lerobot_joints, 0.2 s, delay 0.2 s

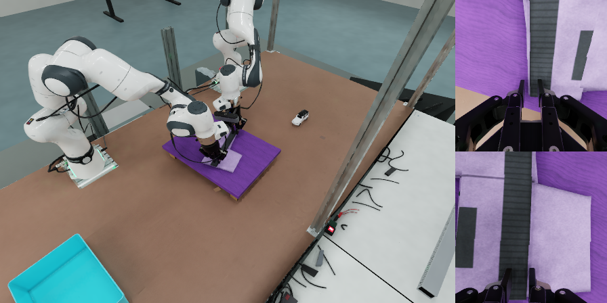R joints 21 24 19 -116 1 149 -76, 481 -96 113, 2 23 -97, 92 38 11, 22. L joints -23 19 -23 -124 22 142 4, 405 115 111, 11 5 -99, -92 -37 -12, 21. Camera 1064 -630 1018, -47 49 -73, 72 69 0
{"right_j1.pos": 20.7, "right_j2.pos": 24.1, "right_j3.pos": 19.0, "right_j4.pos": -116.2, "right_j5.pos": 0.7, "right_j6.pos": 148.6, "right_j7.pos": -76.1, "right_grip.pos": 24, "left_j1.pos": -23.3, "left_j2.pos": 18.6, "left_j3.pos": -23.4, "left_j4.pos": -123.8, "left_j5.pos": 22.4, "left_j6.pos": 141.7, "left_j7.pos": 4.4, "left_grip.pos": 24}

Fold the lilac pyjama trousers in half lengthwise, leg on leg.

{"right_j1.pos": 21.0, "right_j2.pos": 24.5, "right_j3.pos": 18.7, "right_j4.pos": -115.7, "right_j5.pos": 0.3, "right_j6.pos": 148.5, "right_j7.pos": -75.3, "right_grip.pos": 22, "left_j1.pos": -24.0, "left_j2.pos": 18.3, "left_j3.pos": -22.9, "left_j4.pos": -124.0, "left_j5.pos": 22.3, "left_j6.pos": 141.8, "left_j7.pos": 4.3, "left_grip.pos": 22}
